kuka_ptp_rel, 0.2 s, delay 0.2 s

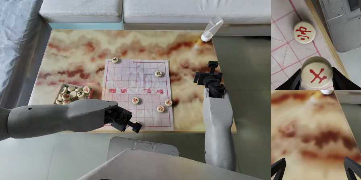R joints 6 -8 0 98 0 -39 -1, 599 -289 123, 80 -9 -59, 0 -99 15, 89. L joints 27 59 -81 -122 -20 41 52, 252 132 78, -4 -18 -98, -94 34 -2, 45. Torso joints -485. Base. Head 8 68. Camera 154 66 822, 37 5 -93, 15 -99 0

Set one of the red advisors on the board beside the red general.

L: PTP_REL {A1 -0.76, A2 -0.45, A3 0.16, A4 0.85, A5 0.32, A6 0.00, A7 -0.92}
L: GRIP(40.1)
